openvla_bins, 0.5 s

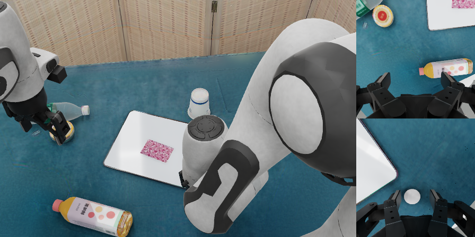R 55 220 914, 1 62 78, 65 59 -48, 49. L -302 35 795, -1 63 78, 92 31 -25, 85. Camera 875, 0 -63 -77

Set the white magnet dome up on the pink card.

129 128 128 128 128 128 146 128 128 128 128 128 128 255
